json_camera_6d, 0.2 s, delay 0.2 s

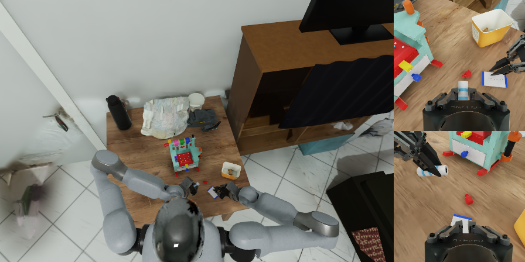R 105 359 1389, -53 8 84, 58 -70 43, 11. L -2 323 1342, 36 5 93, 75 58 -33, 20. Camera 1403, 2 -52 -86
{"right": {"position": [0.105, 0.359, 1.389], "rotation": [-0.622, -0.712, -0.326, 0.576, -0.698, 0.426], "gripper": 0.011}, "left": {"position": [-0.002, 0.323, 1.342], "rotation": [0.556, -0.813, -0.171, 0.747, 0.580, -0.327], "gripper": 0.020}}

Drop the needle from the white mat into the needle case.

{"right": {"position": [0.116, 0.378, 1.378], "rotation": [-0.567, -0.769, -0.296, 0.663, -0.639, 0.391], "gripper": 0.009}, "left": {"position": [-0.003, 0.323, 1.342], "rotation": [0.557, -0.813, -0.170, 0.746, 0.580, -0.327], "gripper": 0.000}}
